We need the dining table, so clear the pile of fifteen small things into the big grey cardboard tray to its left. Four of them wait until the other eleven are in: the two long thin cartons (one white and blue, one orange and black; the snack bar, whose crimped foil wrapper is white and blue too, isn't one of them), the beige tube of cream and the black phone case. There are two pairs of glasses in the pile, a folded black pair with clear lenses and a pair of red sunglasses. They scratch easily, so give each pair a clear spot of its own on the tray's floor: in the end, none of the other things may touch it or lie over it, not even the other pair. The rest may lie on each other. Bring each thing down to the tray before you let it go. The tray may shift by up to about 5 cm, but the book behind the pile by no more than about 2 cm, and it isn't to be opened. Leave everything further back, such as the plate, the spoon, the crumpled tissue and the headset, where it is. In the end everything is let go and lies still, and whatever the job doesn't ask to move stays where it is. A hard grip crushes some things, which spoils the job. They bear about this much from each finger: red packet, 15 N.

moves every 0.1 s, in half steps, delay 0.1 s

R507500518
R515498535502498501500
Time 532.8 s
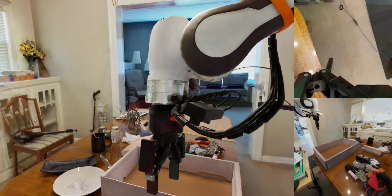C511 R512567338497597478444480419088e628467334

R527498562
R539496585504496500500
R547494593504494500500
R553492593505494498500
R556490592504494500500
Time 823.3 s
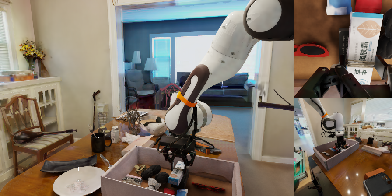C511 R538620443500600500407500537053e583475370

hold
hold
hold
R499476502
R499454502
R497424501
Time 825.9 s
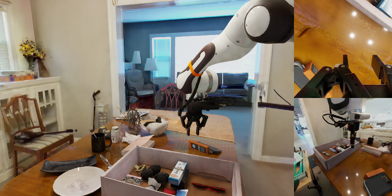C511 R562593482499600499402499481044e591476377

R518528589502474496500
R519530591500472496500
R526532601499468497500
R532538610499468497500
R535544614501466498500
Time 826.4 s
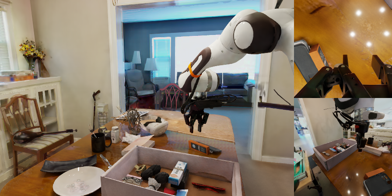C511 R568594495499600499407499464044e589482387

R534550616501466498500
R520544589501476498500
R514544583501478498500
R511542575501478498500
R510540572501478498500
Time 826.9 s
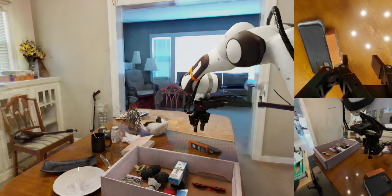C511 R576599510499600500415499448044e590491398

R510538568501482498500
R508536560501484498500
R502532549501488498500
R500530544501490498500
R498530539501492498500
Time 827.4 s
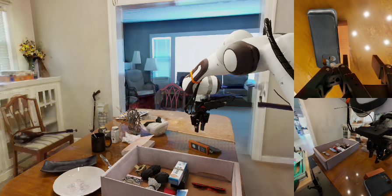C511 R579601517500600500419500441044e591496403

R499530537501492498500
R501530538501492498500
R501530538500492500500
R502530536500492500500
R500528530
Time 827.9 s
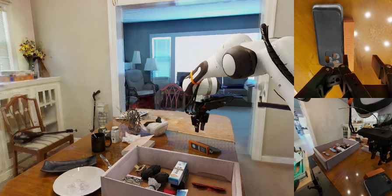C511 R580603520500600500422500437044e591499406

R497526527
R493524521
R492522518
R493522516
R493522516
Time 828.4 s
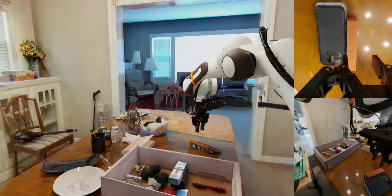C511 R580603522500600500423500436044e591501407

R495522515
R497516512
R499508508
R500500504
R499494502
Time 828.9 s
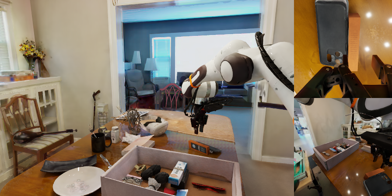C511 R580607524500600500423500436044e591504409

R499494497
R500496496
R501498494
R501498494
R501498494
R501498494
R501498494
R500498496
R500498496
R500498496
R500498496
R500498496
R500498496
R500500496
R502500496
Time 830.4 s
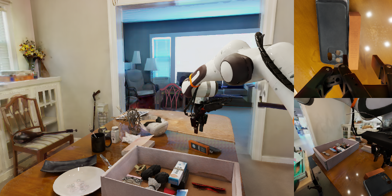C511 R580606524500600500423500436044e591504409

hold
hold
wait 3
R501516507
R501530512
R505552509501498498500
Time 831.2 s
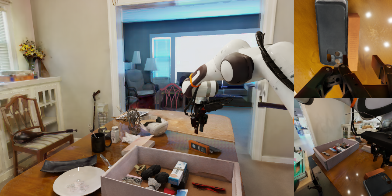C511 R580606523500600499423500436044e591504409

R508570508
R508578512
R506576516
R503556519
R499546522
